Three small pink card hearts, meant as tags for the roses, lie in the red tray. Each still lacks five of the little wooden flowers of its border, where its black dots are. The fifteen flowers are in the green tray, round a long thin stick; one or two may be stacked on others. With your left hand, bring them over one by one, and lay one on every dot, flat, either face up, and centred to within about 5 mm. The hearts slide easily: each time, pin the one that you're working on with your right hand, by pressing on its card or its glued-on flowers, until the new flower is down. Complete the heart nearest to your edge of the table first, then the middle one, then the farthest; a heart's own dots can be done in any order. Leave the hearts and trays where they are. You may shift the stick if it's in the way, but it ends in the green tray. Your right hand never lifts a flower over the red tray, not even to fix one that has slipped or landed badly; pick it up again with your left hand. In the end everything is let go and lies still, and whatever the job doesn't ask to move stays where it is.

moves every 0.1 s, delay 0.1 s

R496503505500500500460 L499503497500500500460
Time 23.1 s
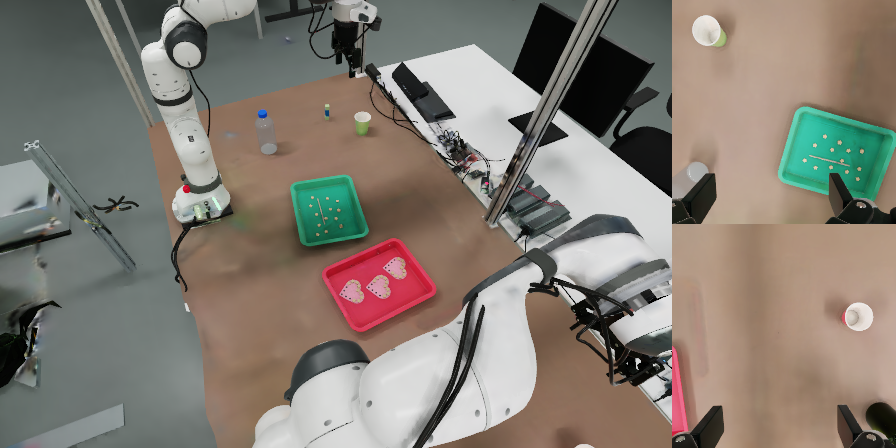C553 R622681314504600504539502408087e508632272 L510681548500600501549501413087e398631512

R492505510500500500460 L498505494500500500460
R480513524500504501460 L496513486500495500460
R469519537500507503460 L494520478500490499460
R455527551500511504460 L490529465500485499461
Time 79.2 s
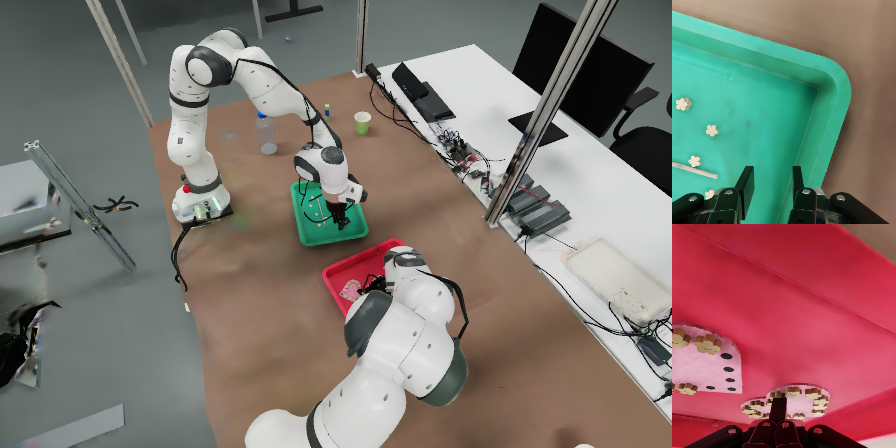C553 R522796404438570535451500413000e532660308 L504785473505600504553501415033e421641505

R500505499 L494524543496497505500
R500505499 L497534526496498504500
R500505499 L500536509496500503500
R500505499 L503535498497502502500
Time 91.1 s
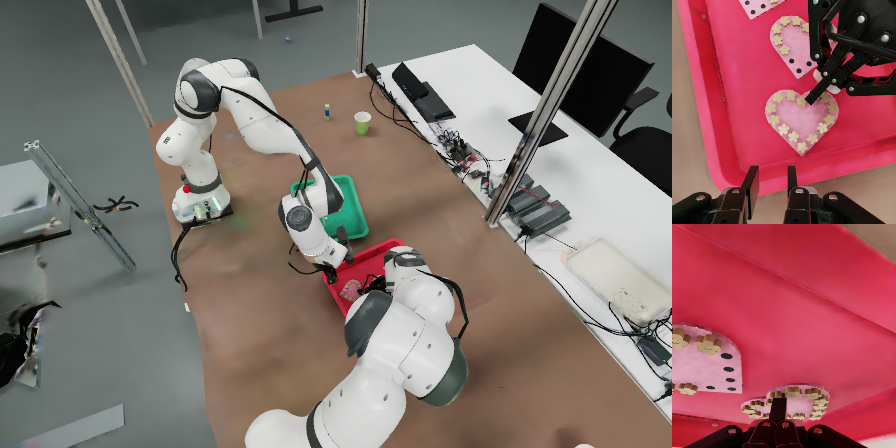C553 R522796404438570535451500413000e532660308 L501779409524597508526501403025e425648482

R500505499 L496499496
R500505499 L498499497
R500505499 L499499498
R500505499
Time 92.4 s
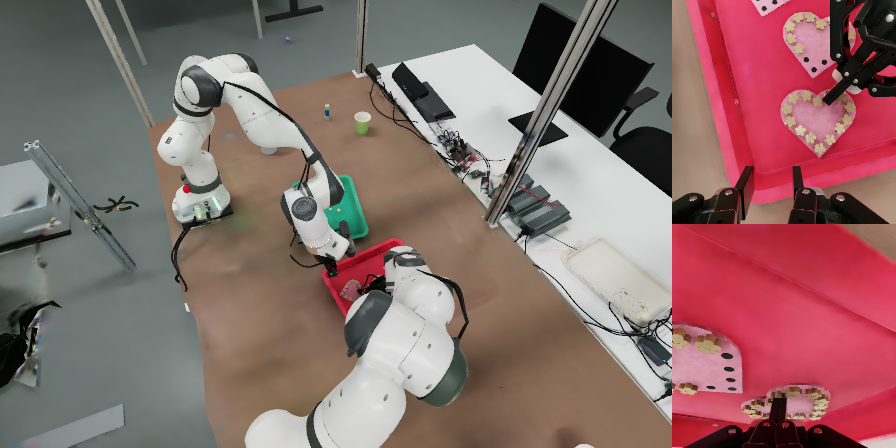C553 R522796404438570535451500413000e532660308 L502780420520598505523500403033e424645488

R500478499 L505500595499504505500
R501472500 L504499597499504505500
R511466507498495499500 L502499595499505506500
R520462513497491498500 L501499592499505506500
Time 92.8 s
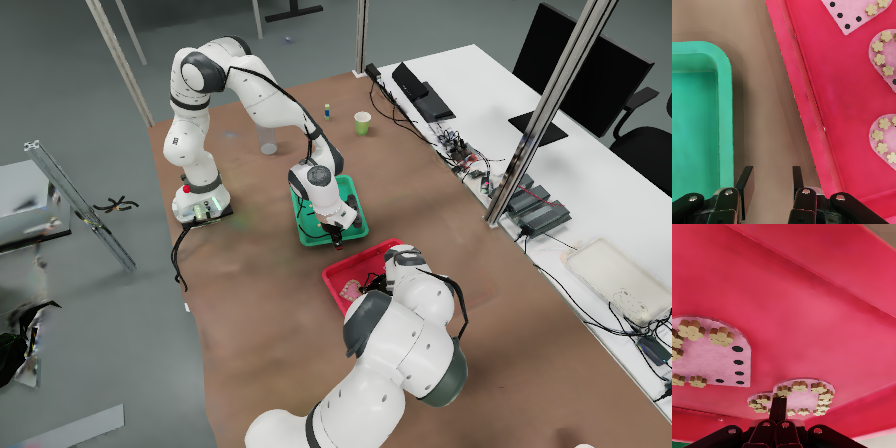C553 R523793405439571536452502413000e531660308 L505781450514599503520500402033e420641498

R536469523496487497500 L502499590499506505500
R548478531495485497500 L503500589499506505500
R547495531494485497500 L503506583499506505500
R542512529494485497500 L504512576499505505500
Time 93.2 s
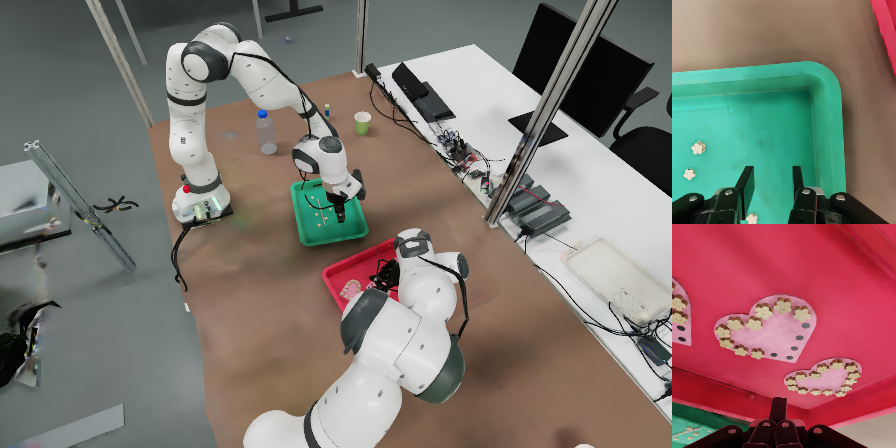C553 R535784413439574527464504407000e531663311 L506781479508600501515500401033e417639507

R527523520494488499500 L503523555499505505500
R515525512494491500500 L503532538499504505500
R507517505495495501500 L503534516498504504500
R505507501495497501500 L505532503498503503500
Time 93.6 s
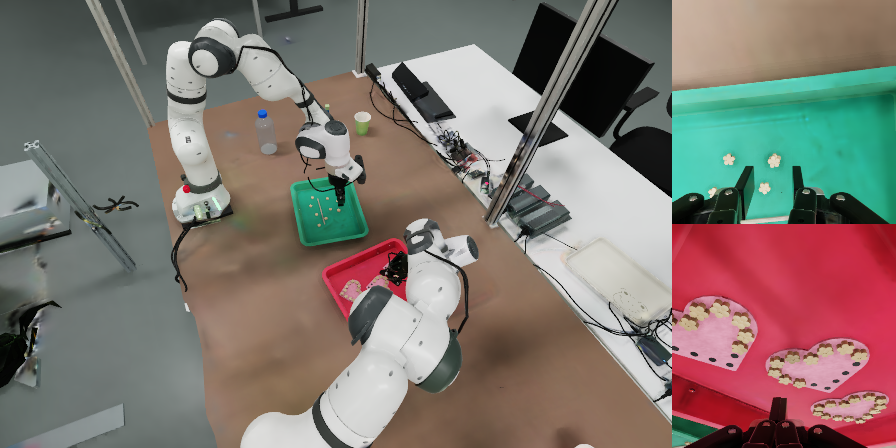C553 R541792419438576519474503404000e534673317 L505786496504600501512500401033e418640513

R504498497496498501500 L508524497499502502500
R504493495496499500500 L510515497
R503492494496499500500 L512509498
R502493493496499500500 L512506499
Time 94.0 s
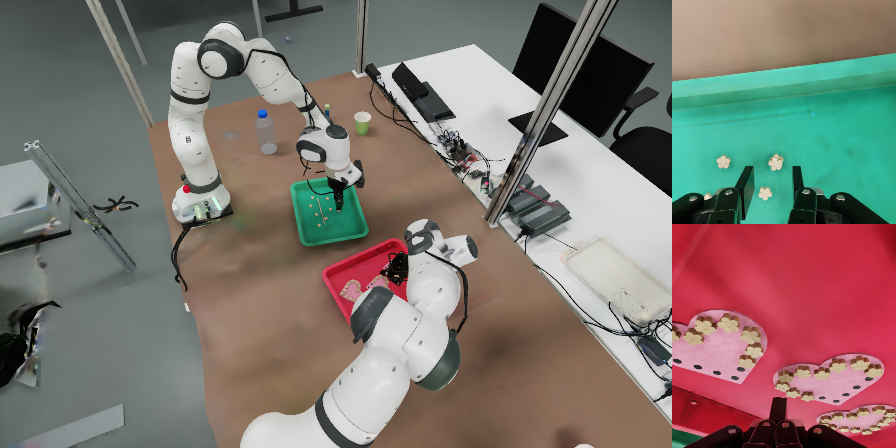C553 R542793420438576519475503403000e535676319 L504791496502600499512498401033e422642514

R501494494496500500500 L512506499
R500496495 L511506499
R500497496 L509506499
R499498497 L506506499
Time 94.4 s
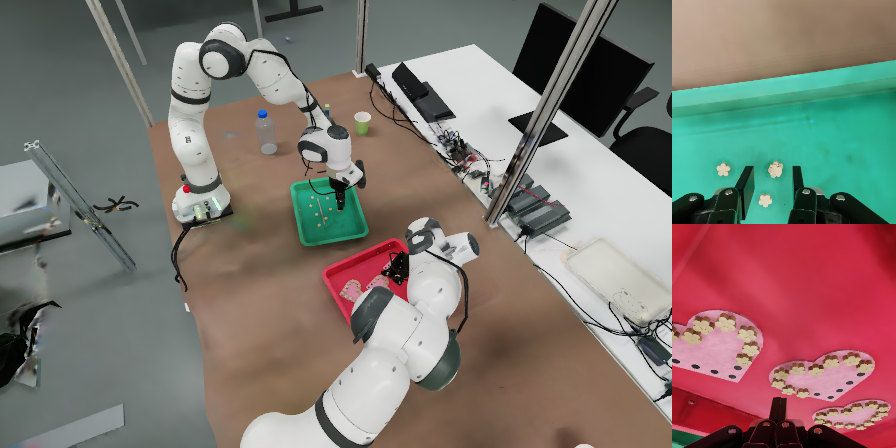C553 R542792419438576516475500403000e535676319 L507791496503600499510499400033e423643515

R499498498 L502504499
R499498499
R499498499 L498499501
R499499498 L498497501
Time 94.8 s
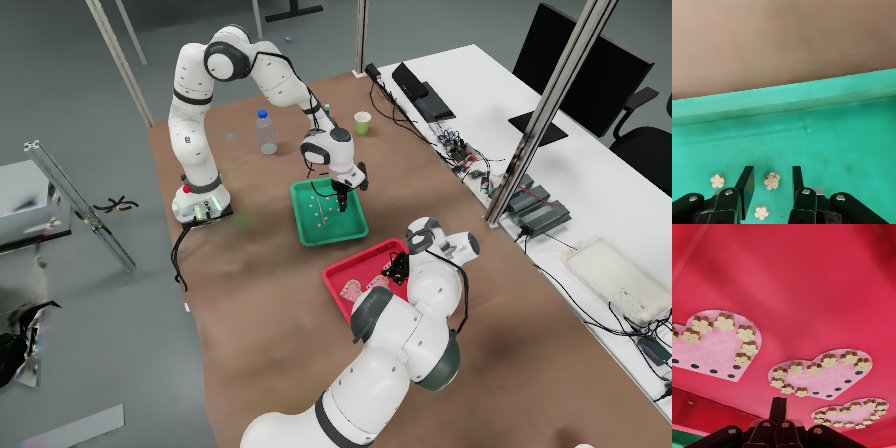C553 R542791419438577516475500403000e535676319 L508793495503600499510499401033e425644515

R499500498 L498497502
R499501498 L498497501
R499501498 L498497501
R499501498 L498497501
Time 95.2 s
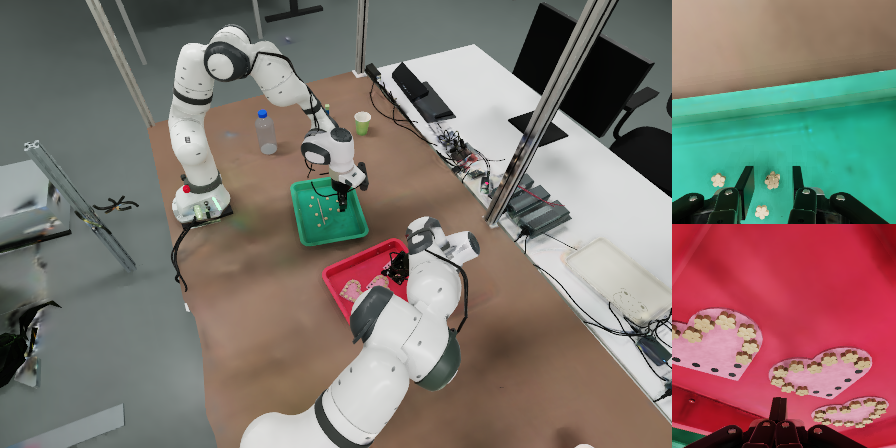C553 R542791419438577516475499403000e535675319 L508793495502600499511499401033e425644515

L498497501
L498497501
L498497501
L498498500
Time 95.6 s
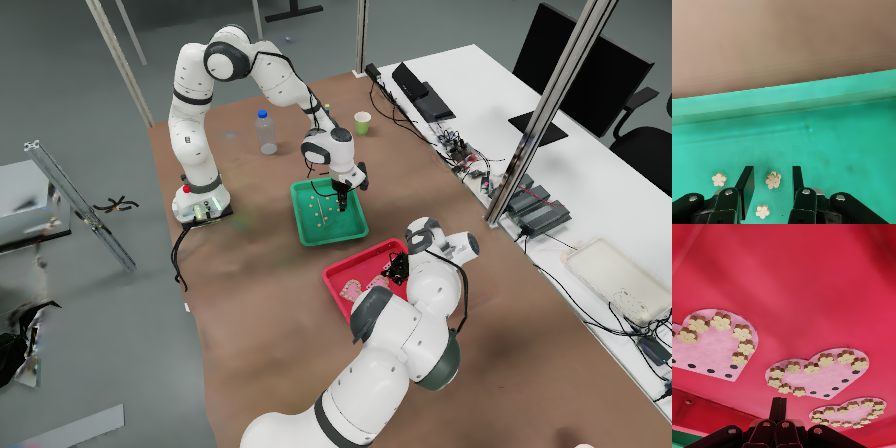C553 R542791418438577516475499403000e535675318 L508793496502600500511499401033e425644515

L498499500
L498500499
L497501499
L497501499
L498501500
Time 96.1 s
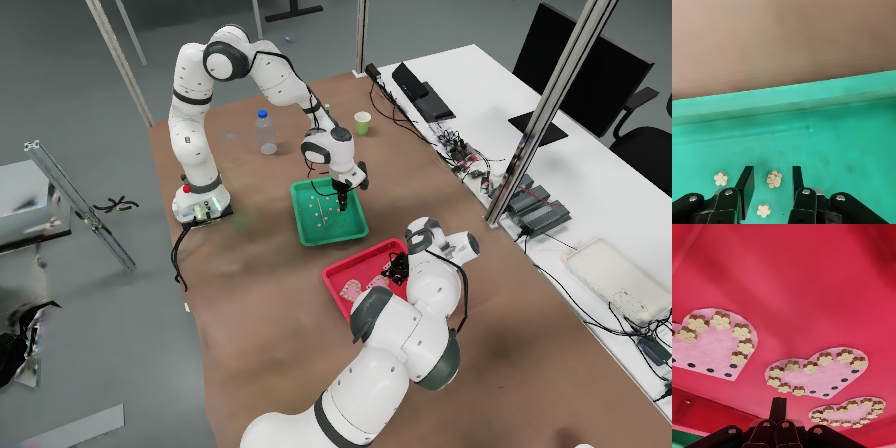C553 R542791418438577515475499403000e535675318 L508792496502600500510500401033e424644515

L497503500
L496505500500500501500
L495507500
L494509500500500502500
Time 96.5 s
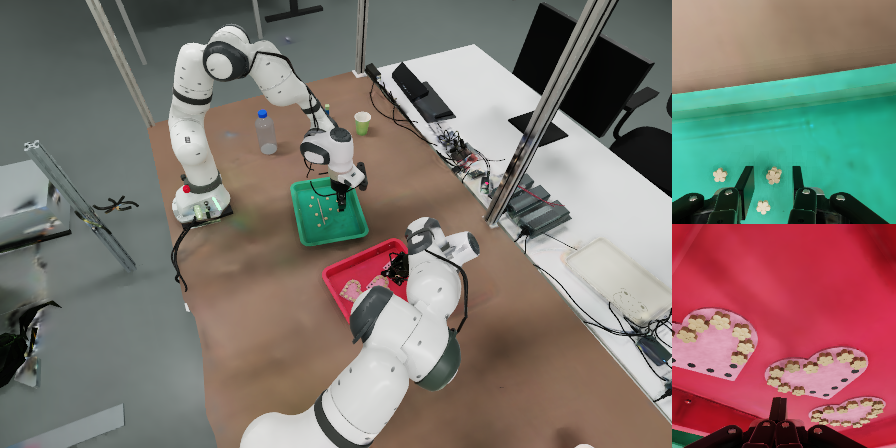C553 R542791418438577515475499403000e535675318 L506793495501600500510500401033e424644515

L495510500
L496511500
L499511500
L501511500
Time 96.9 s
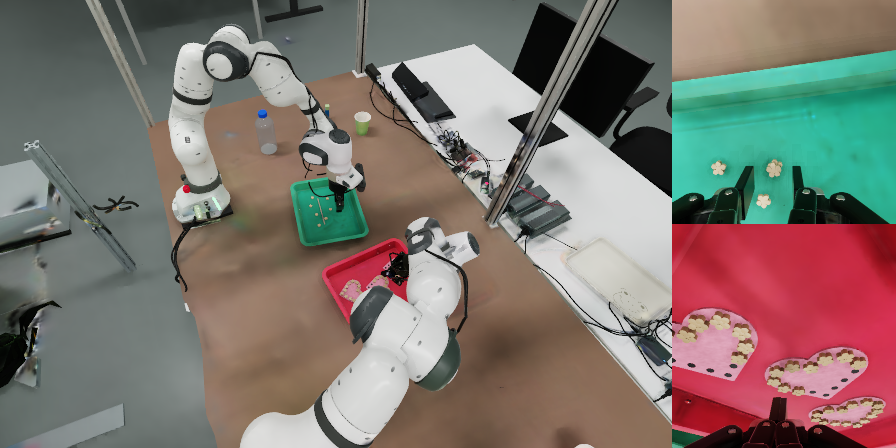C553 R542791418438577515475499403000e535675318 L504794496500600501510501401033e425644515

L503511500
L503512499
L504511499
L504510498
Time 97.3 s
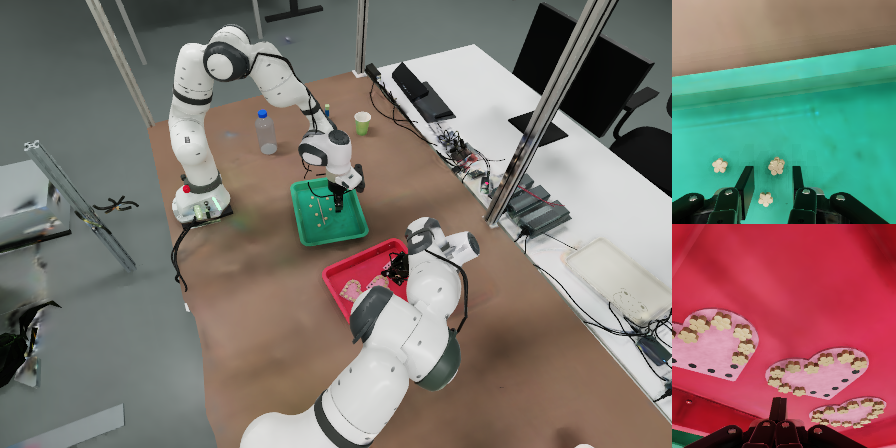C553 R542791418438577516475499403000e535675318 L503795496499600501510501401033e425644515

L505509498
L506508498
L506508498
L506508498
L506507498
L506506498
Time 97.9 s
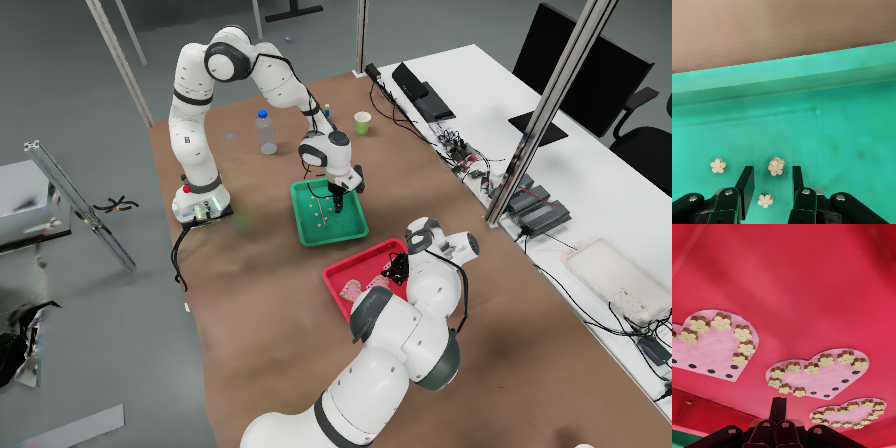C553 R542791418438577516475499403000e535675318 L503797496499600501510501401033e426645515

L506503499
L505501499
L504499500
L502499500
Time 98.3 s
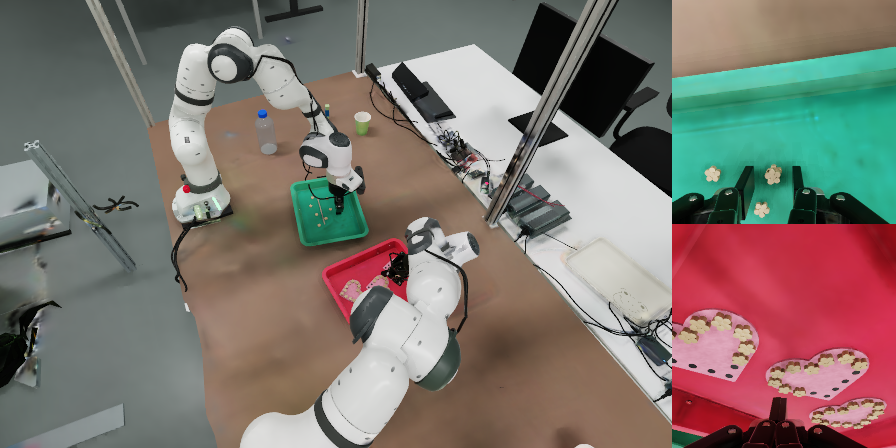C553 R542791418438577516475499403000e535675318 L504798495500600500510500401033e427646515

hold
hold
hold
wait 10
L498500500500500501467
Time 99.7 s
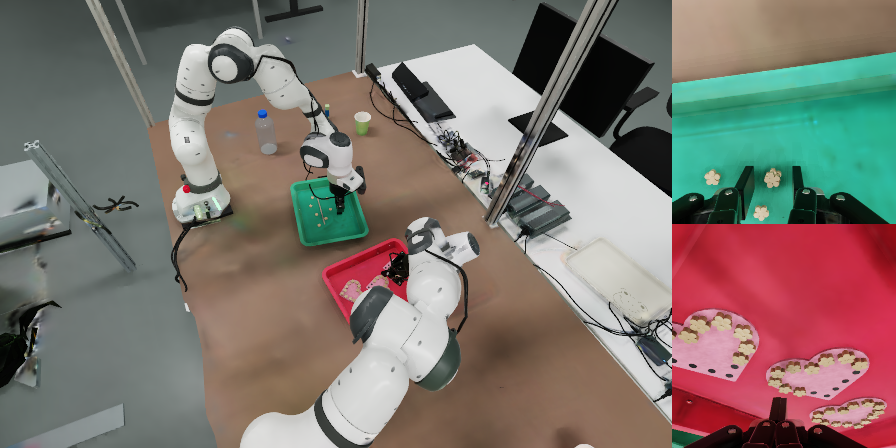C553 R542791418438577516475500403000e535675318 L505798495500600500510500401033e427646515

L498500500500500501467
L498499500500500501470
L499499500500500501480
L500499500500500500489
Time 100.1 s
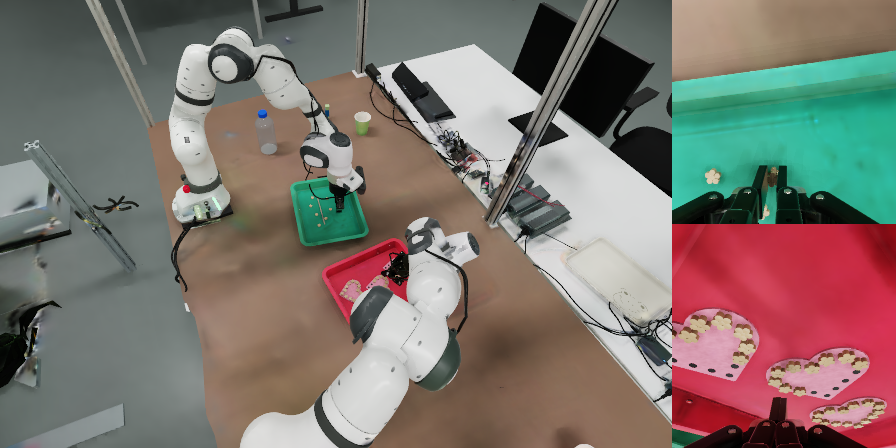C553 R542791418438577516475500403000e535675318 L505798496500600500510500401011e427646515

L500499500500500500489
L500499500500500500489
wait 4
R501503500 L500493499
R503507500 L500486499
R504510501 L502471492500500498490
R504512501 L505457485500500496490
R504512502 L509456467500501493490
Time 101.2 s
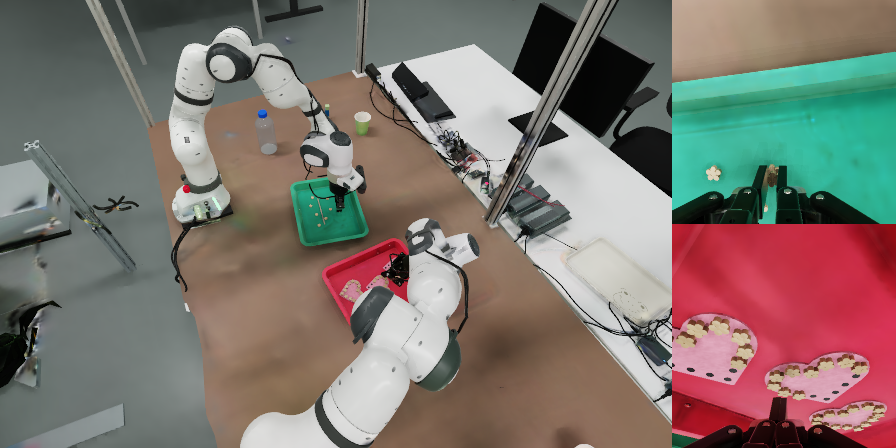C553 R542793418438577516474499403000e535676318 L506793494501600500511500401011e425644514

R504510503 L510459454501501492490
R504507503 L511474436501500491490
R504504504 L512487423501499491490
R504502504 L518495415501500490490
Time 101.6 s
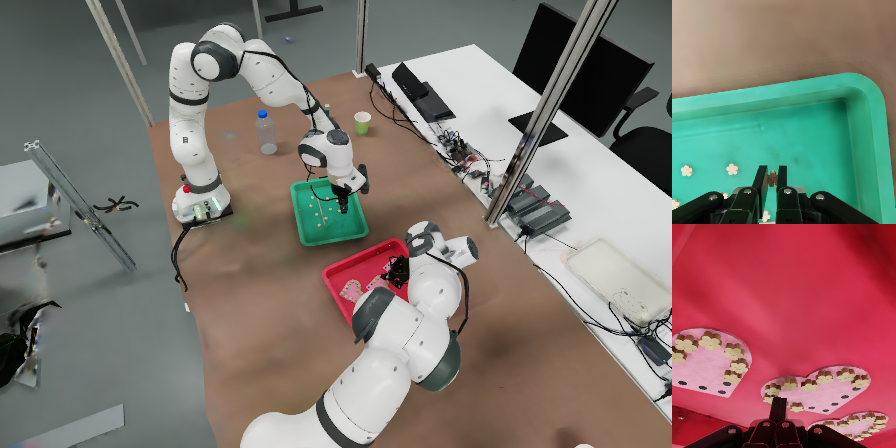C553 R542795417438576516474499403000e535677319 L509783477509600502509501400011e421641507

R504501505 L525500412500500489490
R504501504 L531504412499499488490
R504501504 L535507413499499488490
R503502503 L536510412498499489490
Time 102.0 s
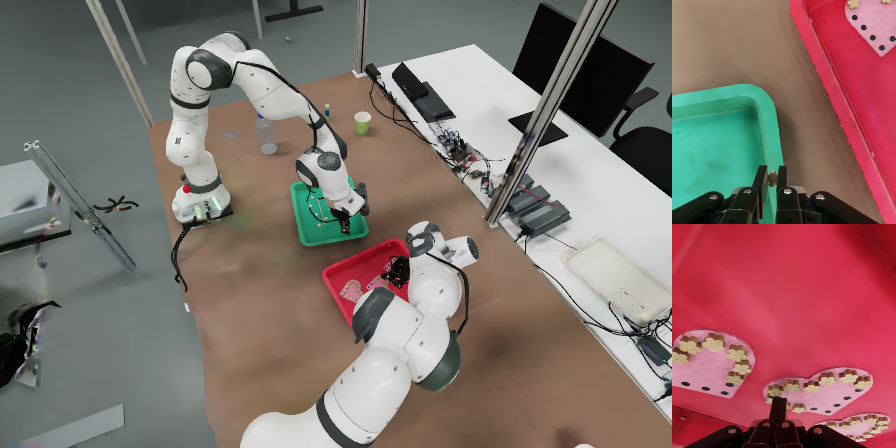C553 R543795418438577517474500403000e536678319 L514781451520598504509502400011e424643498

R501503501 L537510411498499489490
R500503500 L537513416499499490490
R499503499 L536515422500499491490
R498503498 L535521438500499492490
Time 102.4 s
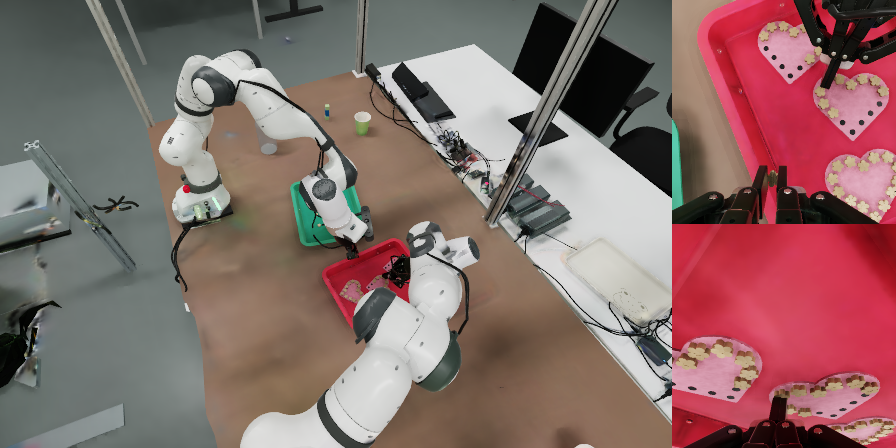C553 R544796419438576517474500404000e536679319 L521781425530595503509500400011e430650487

R498503497 L534527451500499492490
R498503497 L530528471500499494490
R497504496 L525527485500499496490
R497504496 L519520493
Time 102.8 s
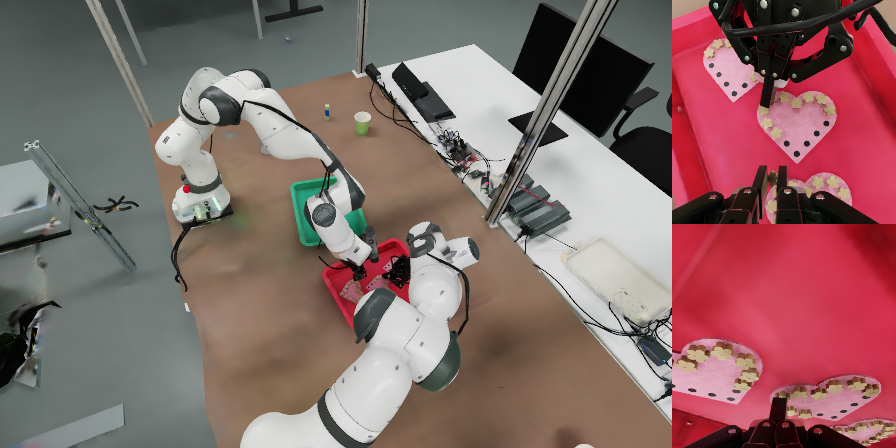C553 R544796419438576517474500403000e536679319 L527787414535594504509501400011e434657479

R497504496 L515512496
R497504496 L511507496
R498504496 L508505495
R497504496 L507505495
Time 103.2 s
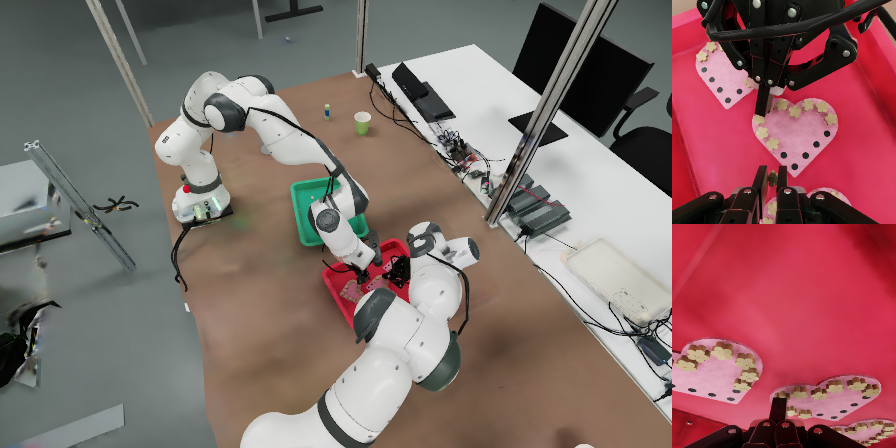C553 R544796419438576517474500403000e536679319 L529788414536593504510501400011e436660478

R498504496 L506505496
R498504496 L505506496
R498504496 L503505497
R498504496 L502503497
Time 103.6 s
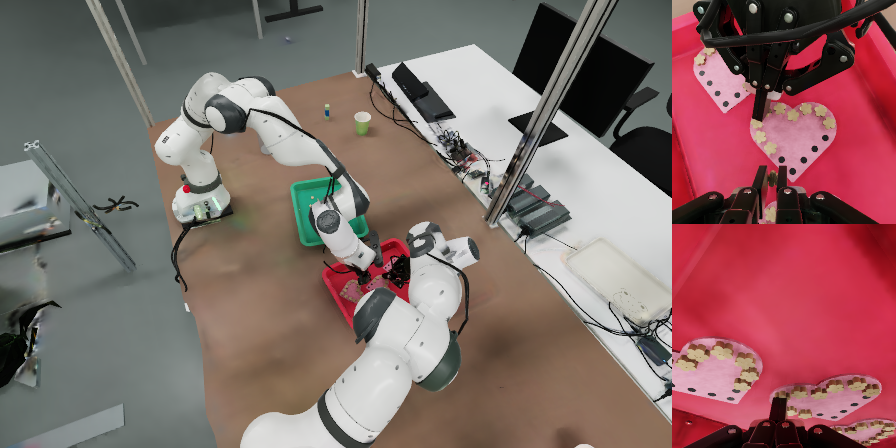C553 R543796419438576517474500403000e536679319 L530790413536593505510501400011e437661478

R498504496 L501501498
R498504496
R498504496
R498504496
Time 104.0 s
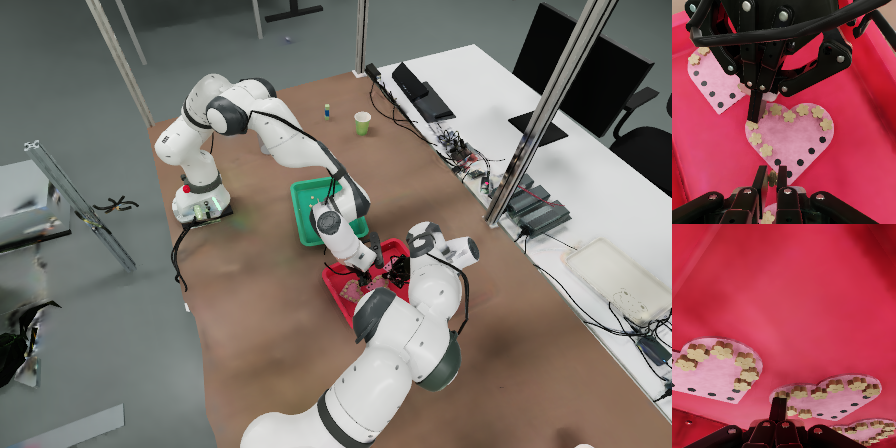C553 R543796419438576517474500403000e536679319 L531790413537593504510500400011e437662477

R498504496
R498504496
R498504496
R499504496
R499504496
R499504496
R499504496
R499504496
R499504496
R499504496
R499504496
R499504496
R499504496 L500501501
R499504496 L501504500
R499504496 L503510500500501500490
R499504496 L505516500
R499504496 L506520499500502500490
R499504496 L506522498
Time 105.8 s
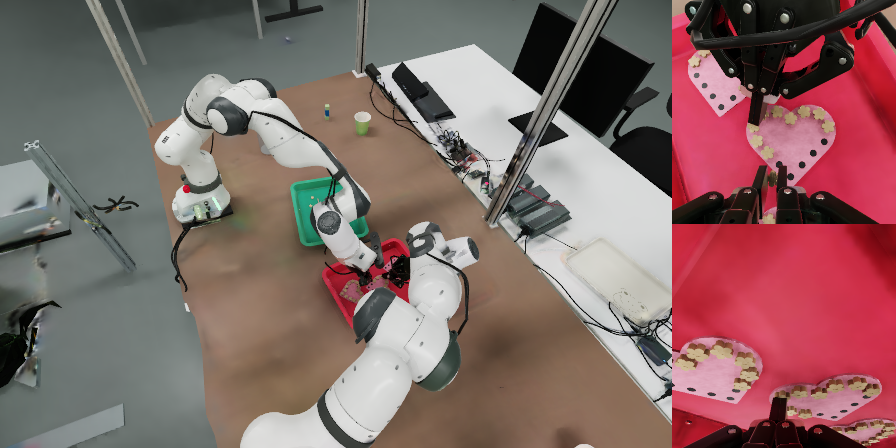C553 R543796419438576517474500403000e536679319 L531792414537593504509501400011e438663477

R499504496 L507519496
R499504496 L508515495
R499504496 L508510494
R499504496 L507507494
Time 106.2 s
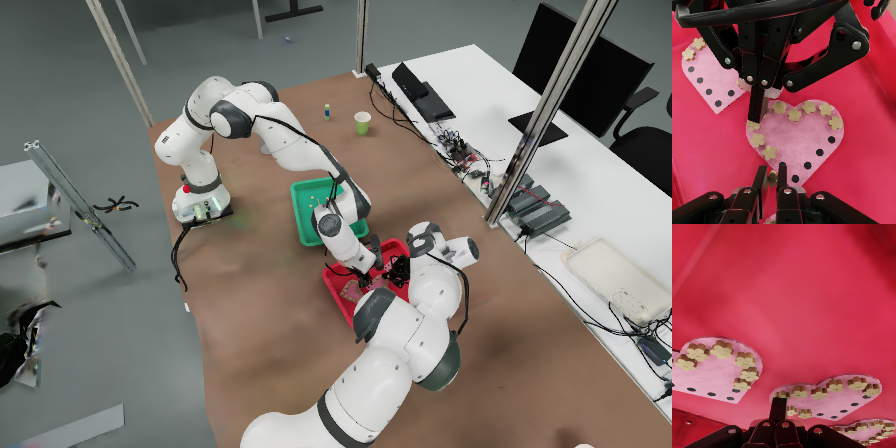C553 R543796419438576517474500403000e536679319 L531795414537593504508501400011e439665477

R499504496 L507506494
R499504496 L506506494
R499504496 L505506495
R499504496 L503505497
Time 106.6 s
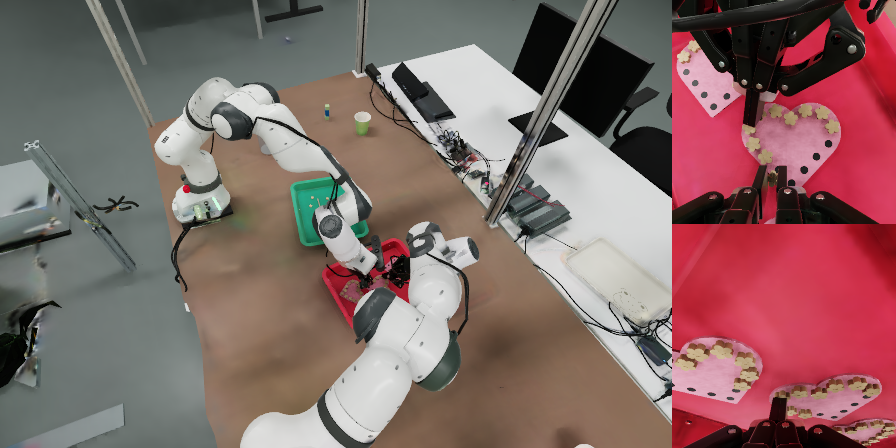C553 R543796419438576517474500403000e536679319 L532796413537593503508500400011e440666476

R499504496 L502503498
R499504496
R499504496
R499504496
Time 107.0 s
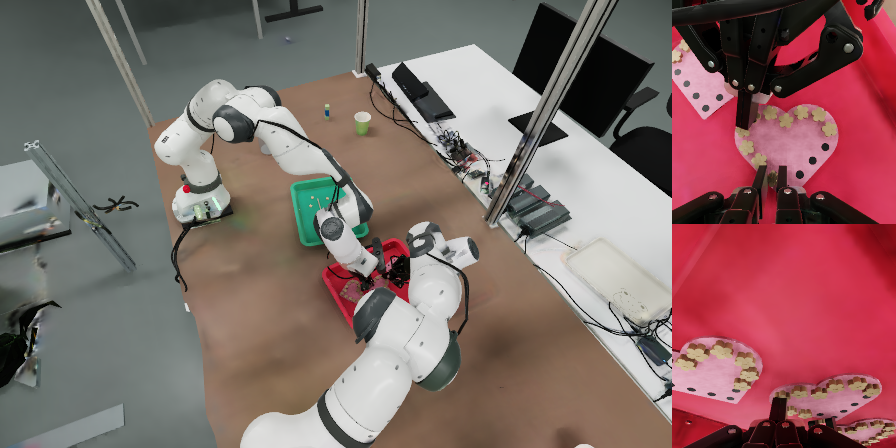C553 R543796419438576517474500403000e536679319 L533797412537593503508500400011e441667476

R499504496 L499498501
R499504496 L499499501
R499504496 L499499501
R499504496 L499499501
R499504496 L499499501
R499504496 L499499501
R499504496 L499499501
R499504496 L499499501
R499504496 L499499501
R499504496 L499499501
R499504496 L499499501
R499504496 L499499501
R499504496 L499499501
R499504496 L499499501
R499504496 L499499501
R499504496 L499499501500500500514
R499504496 L499499501500500500505
R499504496 L499499501500500500505
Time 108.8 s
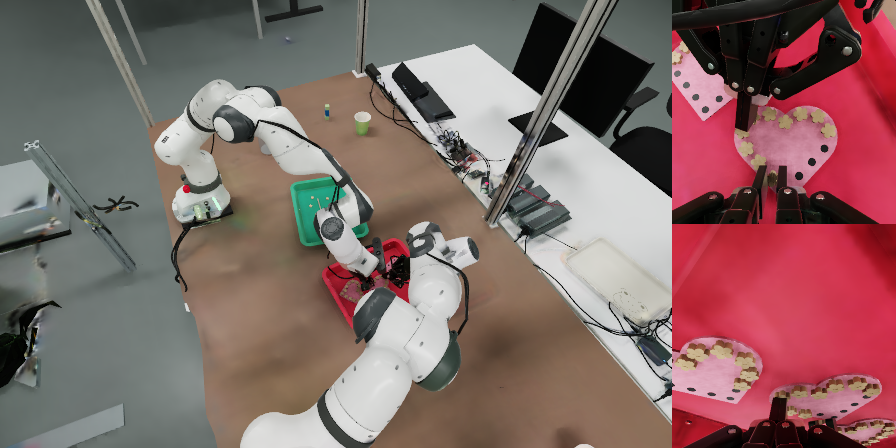C553 R543796419438576517474500403000e536679319 L533797412537593503508500400020e441667476

R499504496 L499499501
R499504496 L498500501
R499504496 L498500502
R499504496 L498500502
R499504496 L498500501
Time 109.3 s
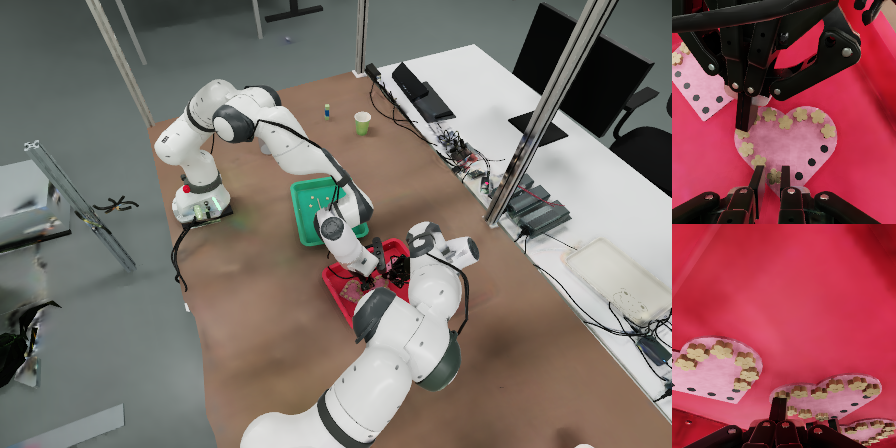C553 R543796419438576517474500403000e536679319 L533797412537593503508500400016e440667476

R499504496
R499504496
R499504496
R499504496 L498494500
